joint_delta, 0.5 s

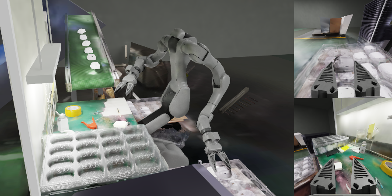R joints -98 -57 -12 -153 57 -38 -13, 433 22 459, 65 67 -37, 72 -70 -1, 75. L joints 140 -6 -18 -101 -43 -24 44, -1 626 131, 8 86 -50, 100 -9 0, 84. Camera 883 1744 1064, -33 -88 -34, -94 35 0

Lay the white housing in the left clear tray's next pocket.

R500500500500500500500513 L475500497546500486482496
